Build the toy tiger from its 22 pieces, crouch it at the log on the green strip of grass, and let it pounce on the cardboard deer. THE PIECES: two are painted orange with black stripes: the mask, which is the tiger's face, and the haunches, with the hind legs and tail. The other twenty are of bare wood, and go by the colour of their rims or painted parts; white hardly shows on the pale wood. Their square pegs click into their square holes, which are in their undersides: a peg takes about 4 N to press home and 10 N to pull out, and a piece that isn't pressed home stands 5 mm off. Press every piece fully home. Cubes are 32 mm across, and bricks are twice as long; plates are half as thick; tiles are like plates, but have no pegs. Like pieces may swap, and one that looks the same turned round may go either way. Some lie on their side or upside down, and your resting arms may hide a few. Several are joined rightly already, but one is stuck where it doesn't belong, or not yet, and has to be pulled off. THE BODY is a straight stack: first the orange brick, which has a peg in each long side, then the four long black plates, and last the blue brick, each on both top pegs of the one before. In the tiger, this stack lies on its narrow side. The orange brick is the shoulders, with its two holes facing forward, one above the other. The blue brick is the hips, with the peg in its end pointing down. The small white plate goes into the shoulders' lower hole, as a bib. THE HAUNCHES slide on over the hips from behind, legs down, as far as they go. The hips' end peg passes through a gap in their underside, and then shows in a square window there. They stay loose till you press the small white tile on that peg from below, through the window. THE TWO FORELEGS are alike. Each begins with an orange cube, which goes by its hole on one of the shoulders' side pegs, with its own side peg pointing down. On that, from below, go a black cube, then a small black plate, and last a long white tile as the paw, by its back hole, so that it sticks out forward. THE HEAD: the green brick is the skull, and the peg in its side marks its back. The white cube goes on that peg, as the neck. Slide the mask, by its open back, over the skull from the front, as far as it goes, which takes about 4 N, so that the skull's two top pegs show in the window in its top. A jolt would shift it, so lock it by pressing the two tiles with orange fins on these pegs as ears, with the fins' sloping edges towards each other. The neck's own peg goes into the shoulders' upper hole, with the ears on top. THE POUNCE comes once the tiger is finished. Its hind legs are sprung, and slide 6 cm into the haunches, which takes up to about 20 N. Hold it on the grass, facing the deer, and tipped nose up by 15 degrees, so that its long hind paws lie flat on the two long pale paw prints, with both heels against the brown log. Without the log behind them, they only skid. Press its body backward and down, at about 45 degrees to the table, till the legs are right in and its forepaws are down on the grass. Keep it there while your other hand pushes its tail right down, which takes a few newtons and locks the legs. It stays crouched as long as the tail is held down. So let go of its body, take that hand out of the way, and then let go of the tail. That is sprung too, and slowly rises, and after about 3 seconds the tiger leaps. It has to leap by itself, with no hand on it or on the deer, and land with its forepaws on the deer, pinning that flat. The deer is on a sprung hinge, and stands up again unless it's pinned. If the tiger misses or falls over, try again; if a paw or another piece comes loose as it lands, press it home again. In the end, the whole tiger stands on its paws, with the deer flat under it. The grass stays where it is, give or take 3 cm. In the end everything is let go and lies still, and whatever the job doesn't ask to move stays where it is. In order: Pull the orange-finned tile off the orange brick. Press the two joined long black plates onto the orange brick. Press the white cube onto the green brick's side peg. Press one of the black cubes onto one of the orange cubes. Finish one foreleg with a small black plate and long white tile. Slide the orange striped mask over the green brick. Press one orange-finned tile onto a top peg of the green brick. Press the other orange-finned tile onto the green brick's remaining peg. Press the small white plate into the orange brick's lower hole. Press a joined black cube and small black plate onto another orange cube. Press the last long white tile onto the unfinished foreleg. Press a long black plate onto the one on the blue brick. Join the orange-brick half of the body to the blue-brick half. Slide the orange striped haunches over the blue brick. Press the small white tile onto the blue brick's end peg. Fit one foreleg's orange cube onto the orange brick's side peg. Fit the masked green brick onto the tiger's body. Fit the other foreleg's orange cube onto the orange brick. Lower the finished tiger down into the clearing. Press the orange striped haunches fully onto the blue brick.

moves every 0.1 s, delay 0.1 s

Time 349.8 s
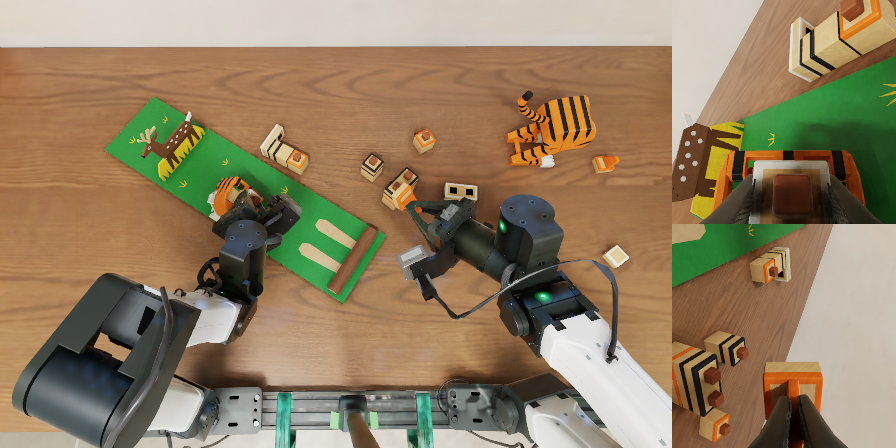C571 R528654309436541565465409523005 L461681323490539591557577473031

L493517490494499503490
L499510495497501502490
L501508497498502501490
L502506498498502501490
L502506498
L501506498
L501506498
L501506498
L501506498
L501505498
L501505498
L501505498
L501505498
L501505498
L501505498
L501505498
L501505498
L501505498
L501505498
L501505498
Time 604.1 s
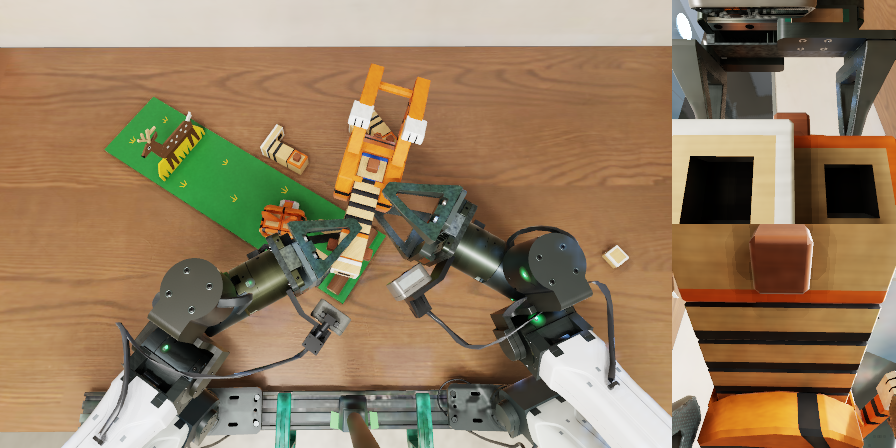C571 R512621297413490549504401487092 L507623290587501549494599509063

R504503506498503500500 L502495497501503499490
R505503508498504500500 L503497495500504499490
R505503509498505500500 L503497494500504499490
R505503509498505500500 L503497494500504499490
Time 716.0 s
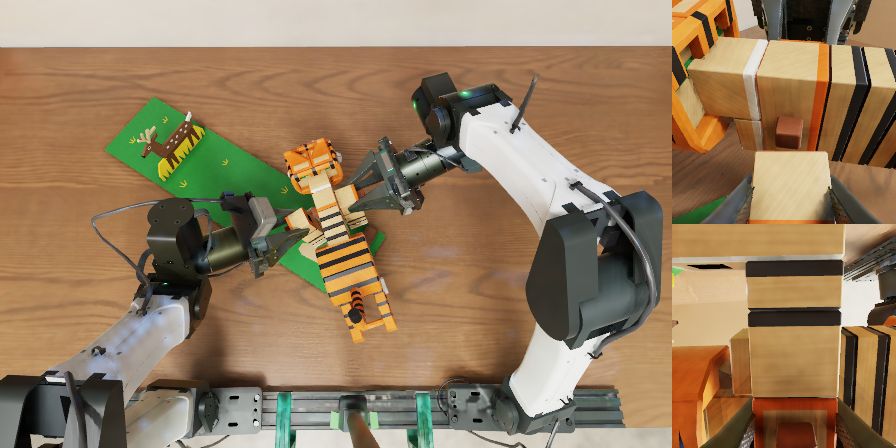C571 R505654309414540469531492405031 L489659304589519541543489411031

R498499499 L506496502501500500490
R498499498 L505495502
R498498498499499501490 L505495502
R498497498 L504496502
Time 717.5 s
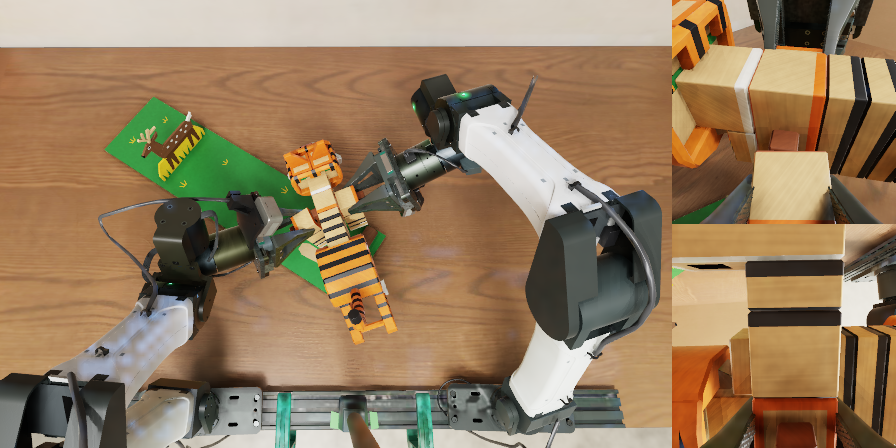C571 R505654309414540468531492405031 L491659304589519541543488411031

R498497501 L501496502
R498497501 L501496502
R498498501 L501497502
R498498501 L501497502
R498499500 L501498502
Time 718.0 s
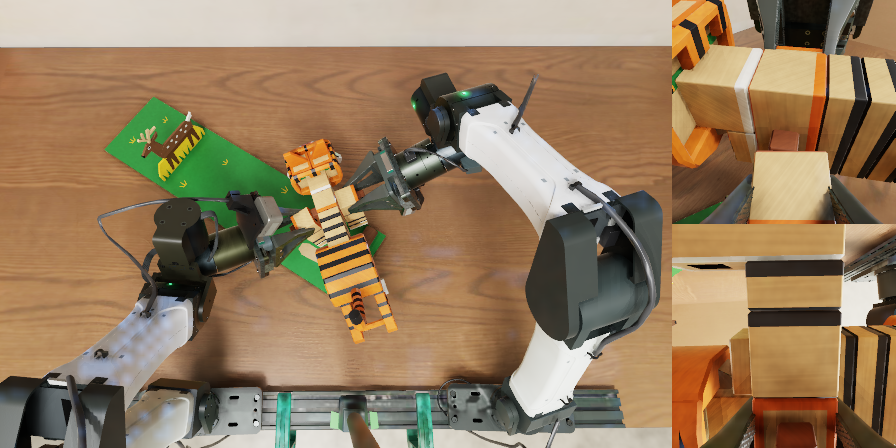C571 R505654309414540468531492405031 L491659304589519541544489411031

R498499501 L501498502
R498499501 L501498502
R498499500 L501498502
R498499500 L501498501
R498499500 L501498501
R498499500 L501498501
R498499500 L501498501
L501498501
R499502501500500500490 L501496500502502499490
R500505502501500498490 L502495498502503498490
R501509500500500497490 L500491503503502498490
R502514497498499495490 L498488507504500499490
R503519494497499493490 L497485510505499499490
R503523493497498491490 L495482514506498499490
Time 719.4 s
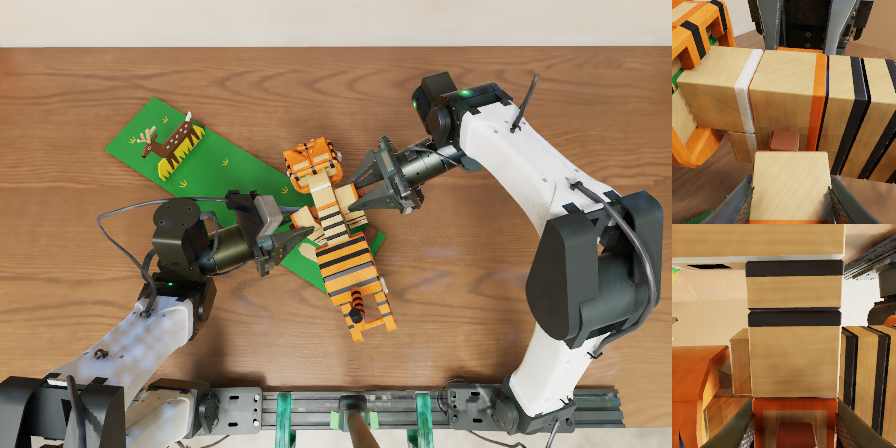C571 R504653309414540469531493405031 L491658304589518542544489411031

R504528491496498489490 L493477518508497500490
R506533489495498487490 L492472521510496500490
R505533489495498488490 L494472519510500502490
R505532488495497488490 L494474517509503504490
R506532488495497488490 L496475513510507506490
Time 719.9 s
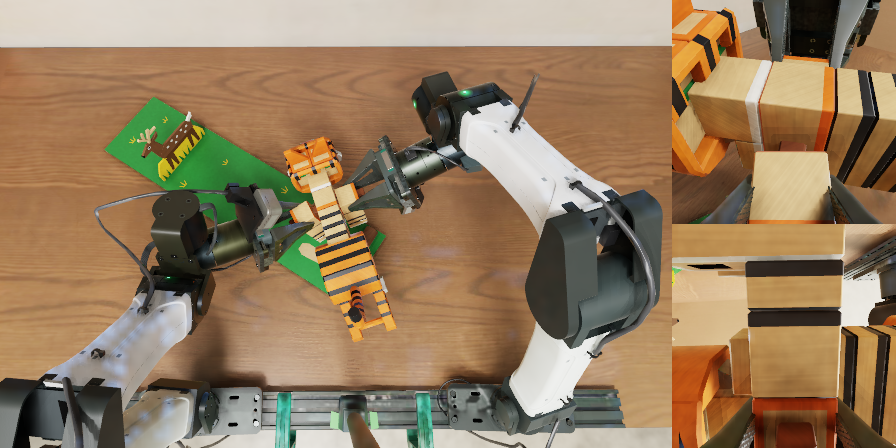C571 R505654310414540469531492405031 L491657306589521541544487411031

R505530488496497488490 L496473512512509507490
R504524490498497490490 L498474510513511506490
R503519492499498492490 L500476507513513505490
R502510496502498495490 L504484502510512501490
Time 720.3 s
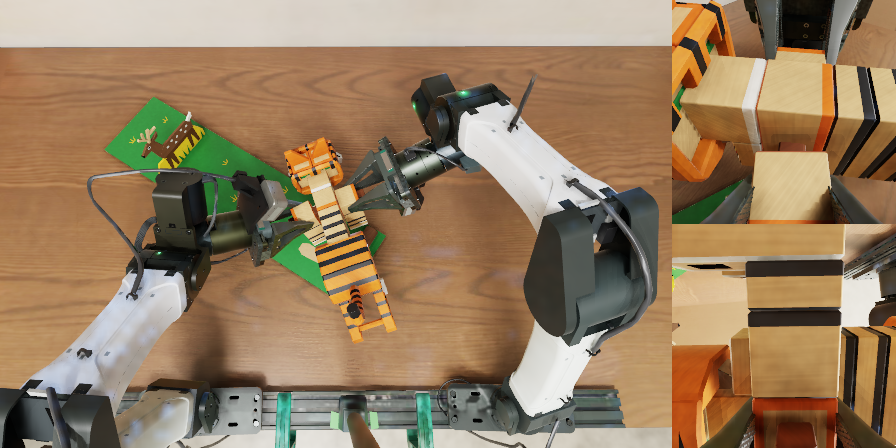C571 R505655310414539468530490405031 L490658306589532531537486408031

R501501500504499498490 L508492497508511498490
R500503499503499498490 L508492497506508496490
R499503497503498498490 L508490497504507496490
R495502494502497499490 L511487495504508495490
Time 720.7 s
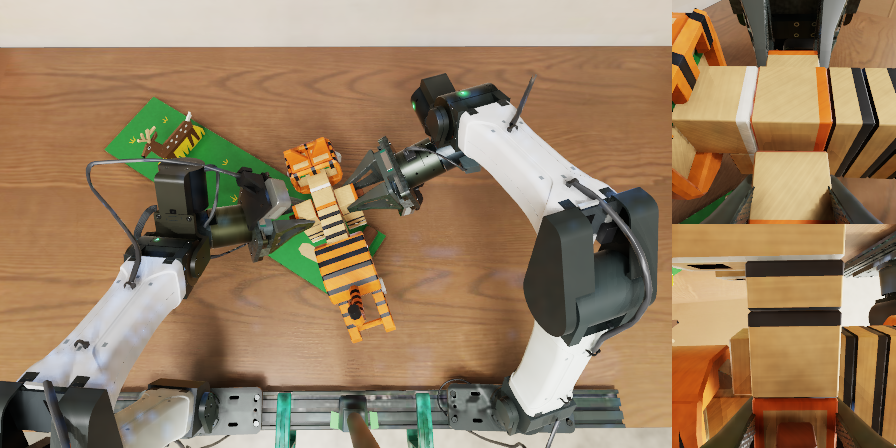C571 R504654310413538468531491405031 L491657306590532529533491406031

R492501491501496499490 L514484494505510494490
R488501488500496500490 L515481493505511493490
R485501485499495501490 L517478491505513492490
R485500485498495501490 L517477491505512492490
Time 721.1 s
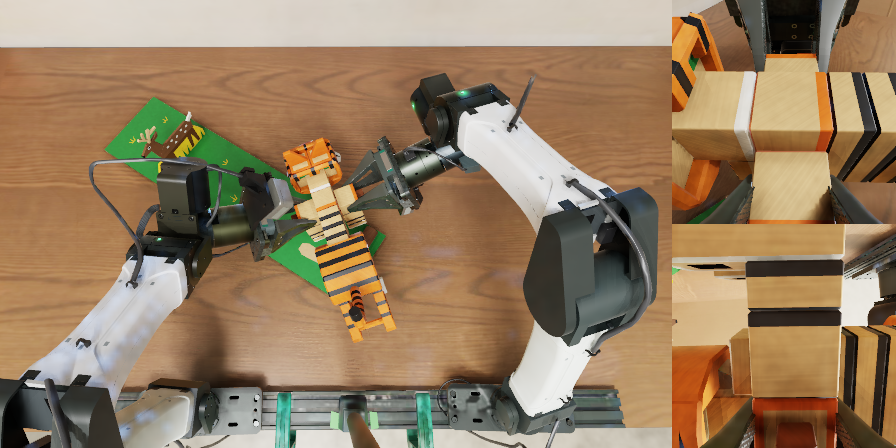C571 R504654310414539468531492405031 L492657307590532528533492406031

R486500485498495501490 L516477491506512492490
R492501491499497500490 L511483494504509494490
R499503497501499498490 L506490496502506495490
R504504501502501497490 L503495497501504497490
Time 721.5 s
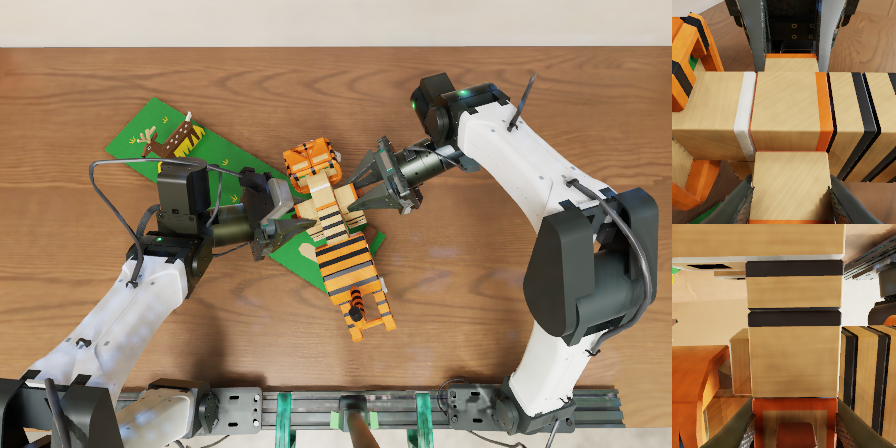C571 R504654310414539468531492405031 L492657307590532529533492406031

R509505505502502495490 L499500499499502498490
R511505505502503495490 L497501499499501498490
R512505507503503494490 L496502499498501499490
R511505505502503494490 L496502499
R511505505502502494490 L496502500
R511505505502502494490 L497502499
R510505506503502495490 L497502499
R510505506503502495490 L497502499
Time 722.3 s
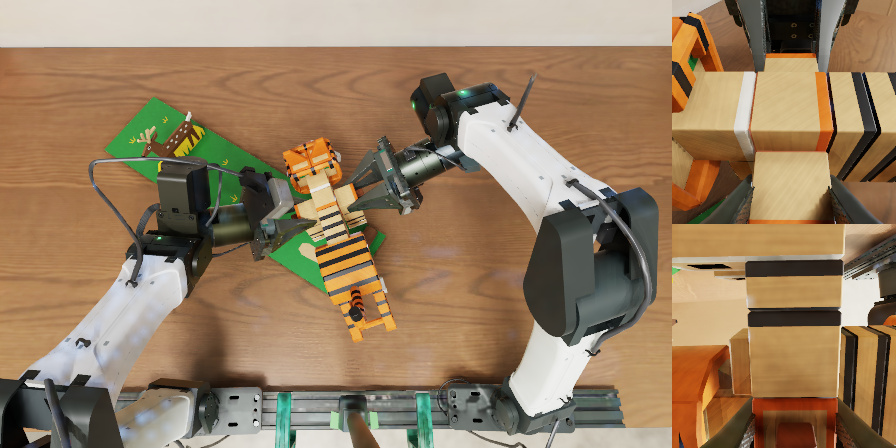C571 R504654310414539468531492405031 L492657307590532528532492406031

R510505506503502495490 L497502500
R510505506503502495490 L496502500
R510505506503502495490 L496502500
R510505506503502495490 L497502500
R510505506503502495490 L497502499
R510505505503502495490 L497502499
R509505505503502495490 L497502499
R509505504502502495490 L497502500
R509505504502502495490 L496502500499500498529
R509504504502502495490 L496501500499500498529
R509504504502502496490 L497502499499501498523
R501497499 L497502498
R495493496 L497502498
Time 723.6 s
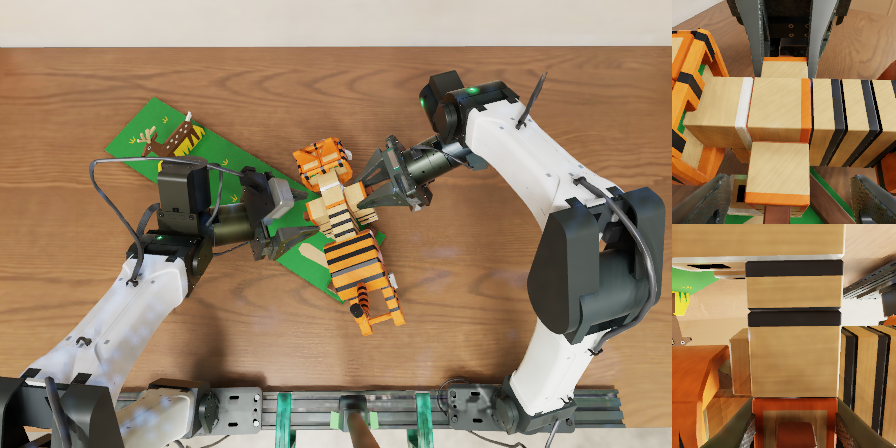C571 R508658312416547471528492404031 L492657307590532528532492406059

R494491495499499504490 L497502498
R493491495499499504490 L497502498
R493491495499499504490 L497502498
R493491496499499505490 L496502498
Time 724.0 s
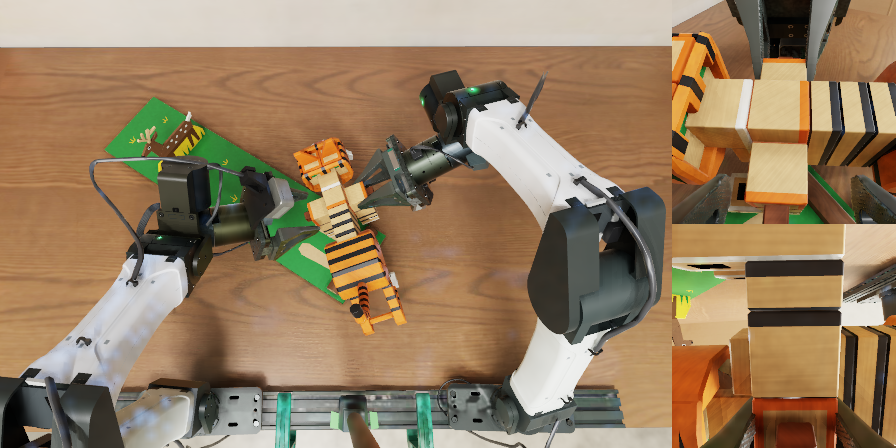C571 R509658312417548472528492404031 L492657307590532528532492406059

R493490496499500505490 L491501497
R493490496499499505490 L485499496
R493485496503497500490 L477495495
R493480497508495496490 L473488495504501500500
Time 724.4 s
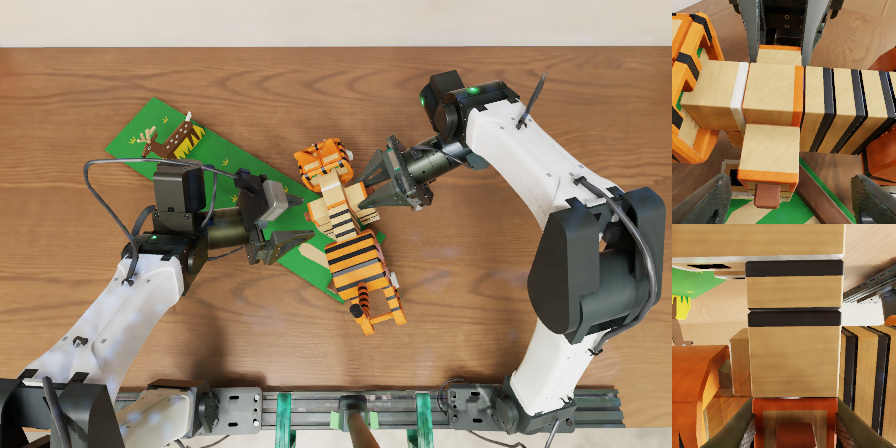C571 R509658312417549471528492404031 L488658304591534526532484407059

R496467497517490487490 L472484489512503502500
R499458495524486481490 L474481483521506504500
R505458492531481475490 L479481473530509507500
R513462490536479471490 L482482467536511510500
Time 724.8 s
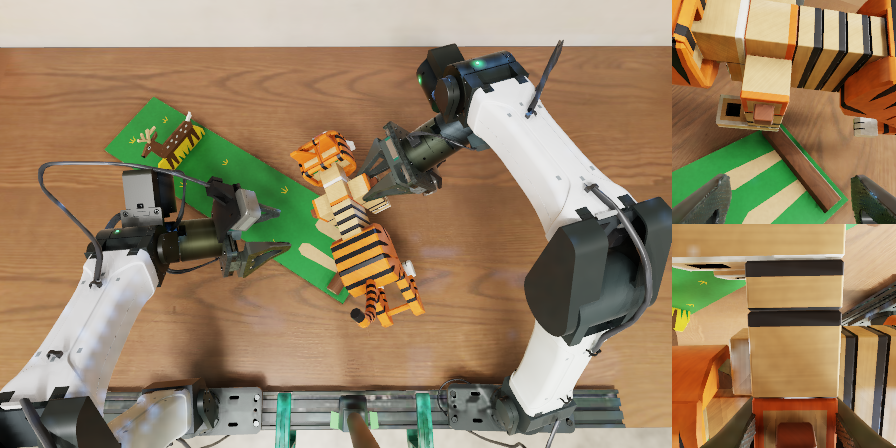C571 R510651313429565472535498406031 L480656299590536525532484407059

R521478492536479468490 L489483460543515512500
R527492496536480468490 L494486455548519514500
R529506500532483469490 L503493465553521516500
R530515501528485470490 L510502477557523518500
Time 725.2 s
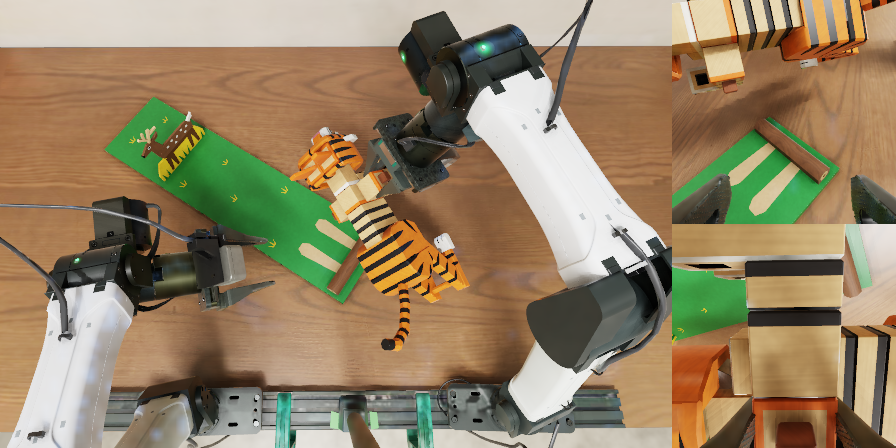C571 R516644312456589487554514417031 L477650285589537525518520404059

R529518501522487472490 L516508487553521517500
R527516500518489474490 L521511491547520515500
R522510501516490479490 L523513499538517512500
R519504501515492482490 L524516505531513511500
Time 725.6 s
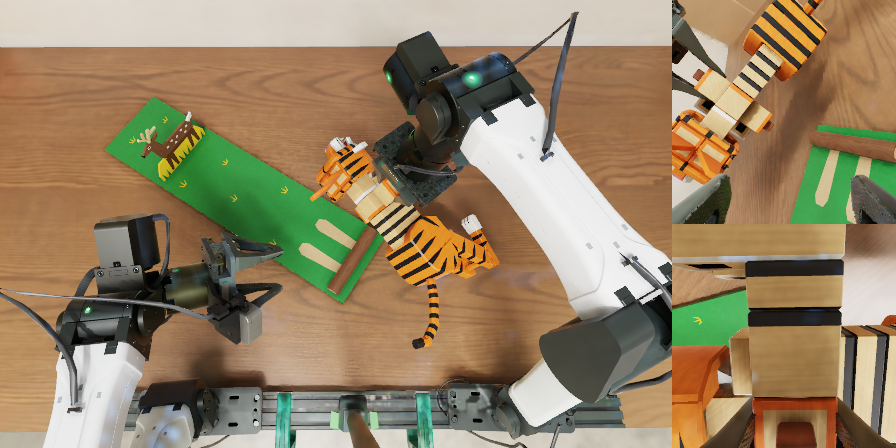C571 R522649313478598502566516426031 L483647283589535529490577437059

R514499499511493487490 L525520514522509510500
R510496498508495490490 L526524519517506509500
R508496498507496493490 L529526522513504508500
R506496498506496494490 L531529521509502507500
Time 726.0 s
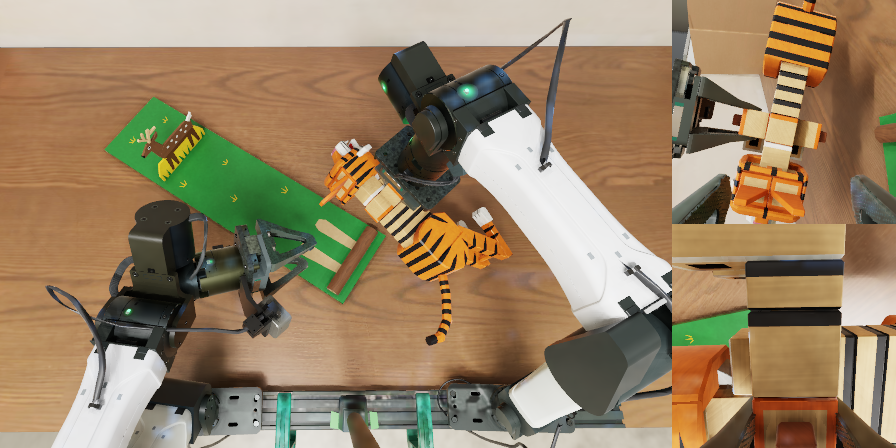C571 R525651313485599507569515429031 L495645291591530528475594478059

R506496497506496494490 L532528517507500505500
R505496498506496494490 L532524514507499503500
R505496498506496494490 L529524509504497502500
R505496498506496494490 L526523506503497501500
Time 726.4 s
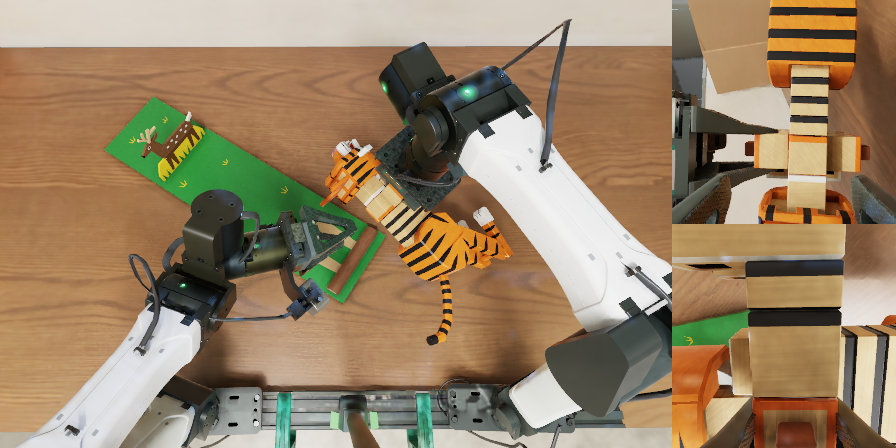C571 R525651313485599507569515429031 L507647296593526528474597496059

R505496497505496494490 L524523506499496501500
R505496497505496494490 L522525507496496502500
R505496498506496494490 L518525507494495503500
R504496498506496494490 L514520508495495503500
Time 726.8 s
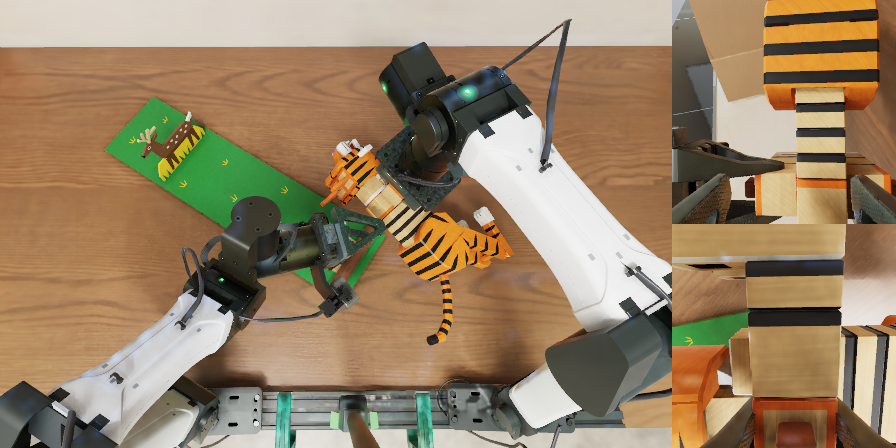C571 R525651313486599507569515429031 L517650298593523528475597502059

R505496497505496494490 L508511507496495502500
R505496497505496494490 L503505507498496501500
R505496498505496495490 L501501506499496500500
R504496498505496495490 L500501505499497500500
